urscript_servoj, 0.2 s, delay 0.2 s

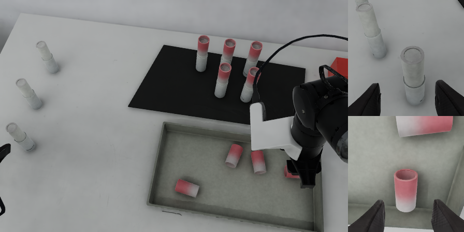R joints 20 112 -82 -8 68 -74, 359 -204 71, 1 -15 -99, 100 9 0, 38. L joints 51 89 -22 89 -58 -31, 286 365 90, 82 -30 -48, -37 -93 -7, 44. Camera 91 -12 681, 47 8 -88, 17 -99 0
servoj([0.3437, 1.9518, -1.4316, -0.1317, 1.1801, -1.2912]) # right
rq_move(147) # right
servoj([0.8908, 1.5599, -0.3839, 1.5540, -1.0132, -0.5375]) # left
rq_move(129) # left

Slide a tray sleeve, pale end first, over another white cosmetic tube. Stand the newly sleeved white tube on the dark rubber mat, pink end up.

rq_move(145) # right
servoj([0.8762, 1.6330, -0.3868, 1.5356, -1.0270, -0.5424]) # left
